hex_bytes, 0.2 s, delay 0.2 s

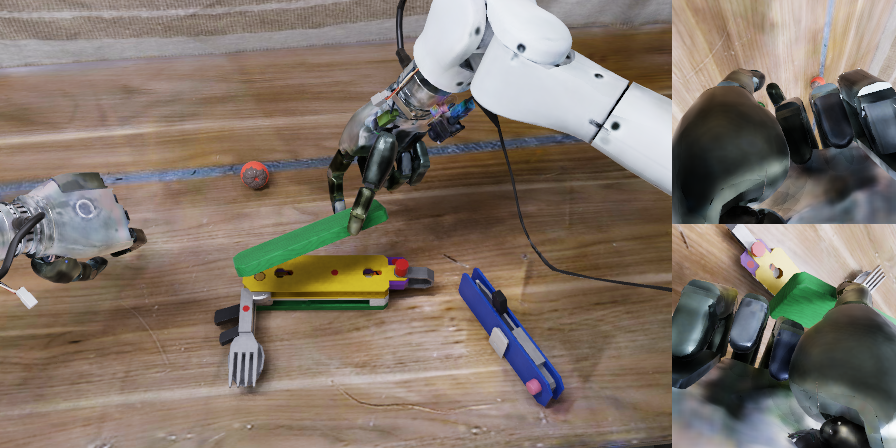R 20 721 512, -19 74 -65, 21 -61 -76, 52, tips -15 -129 247, -14 -193 248, 5 -144 145, 30 -140 147, 46 -147 132. L -263 733 463, -17 93 33, 70 -12 70, 7, tips -41 155 229, -40 171 227, -22 150 141, 1 149 140, 15 160 128. Camera 881, 0 82 57, 100 0 0

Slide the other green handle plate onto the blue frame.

8047FF804800800800EB48008008008008008008008008008008008008008008007908707B47F78A69A3D697F67ED80B7FB810807800800800800800800800800800
